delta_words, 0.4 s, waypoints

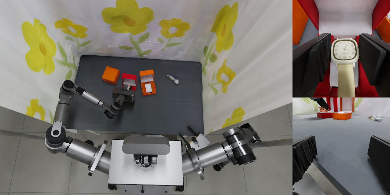R 264 1279 155, -62 14 77, 78 0 63, 72. L -138 1231 460, 12 75 65, 98 0 -19, 34. Camera 1301, 0 95 30, 100 0 0

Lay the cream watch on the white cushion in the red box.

R right 1 tipaway 0 L down 4 away 2 tipaway 0 close 4
